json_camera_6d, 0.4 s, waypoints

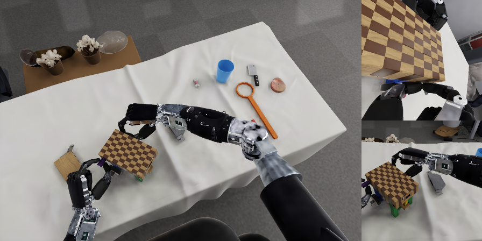R -177 45 723, -78 54 32, -62 -60 -49, 0, tips 27 31 138, 16 54 137, 2 26 75, -14 30 76, -32 34 79. L -233 122 683, 42 -82 40, -63 -57 -52, 16, tips -16 29 139, -5 69 135, 6 33 70, 22 35 69, 39 39 69. Camera 764, 1 -45 -89
{"right": {"position": [-0.177, 0.045, 0.723], "rotation": [0.071, 0.586, -0.807, -0.625, -0.604, -0.494], "gripper": 0.000, "thumb": [0.027, 0.031, 0.138], "index": [0.016, 0.054, 0.137], "middle": [0.002, 0.026, 0.075], "ring": [-0.014, 0.030, 0.076], "little": [-0.032, 0.034, 0.079]}, "left": {"position": [-0.233, 0.122, 0.683], "rotation": [-0.655, 0.033, 0.755, -0.631, -0.574, -0.522], "gripper": 0.016, "thumb": [-0.016, 0.029, 0.139], "index": [-0.005, 0.069, 0.135], "middle": [0.006, 0.033, 0.070], "ring": [0.022, 0.035, 0.069], "little": [0.039, 0.039, 0.069]}}

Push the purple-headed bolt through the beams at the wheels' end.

{"right": {"position": [-0.177, 0.045, 0.723], "rotation": [0.072, 0.587, -0.807, -0.625, -0.604, -0.495], "gripper": 0.000, "thumb": [0.027, 0.031, 0.139], "index": [0.016, 0.053, 0.137], "middle": [0.002, 0.026, 0.075], "ring": [-0.014, 0.030, 0.076], "little": [-0.032, 0.034, 0.079]}, "left": {"position": [-0.246, 0.149, 0.670], "rotation": [-0.656, 0.035, 0.754, -0.631, -0.575, -0.521], "gripper": 0.023, "thumb": [-0.016, 0.029, 0.139], "index": [-0.005, 0.069, 0.135], "middle": [0.006, 0.033, 0.070], "ring": [0.022, 0.035, 0.069], "little": [0.039, 0.039, 0.069]}}
